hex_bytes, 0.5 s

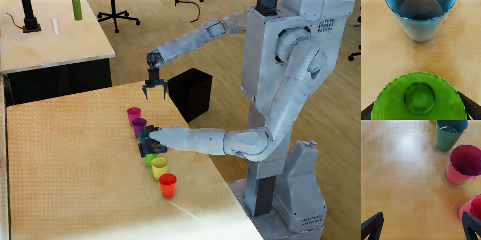R -130 1149 1892, 9 71 -70, -99 0 -13, 90. L -138 1241 1546, -18 82 54, 95 1 31, 78. Base. Head 0 55. Camera 1306, 0 56 83, 100 0 0

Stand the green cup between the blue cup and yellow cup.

8008008008008008000008438328087CF7FA81300F800800800800800
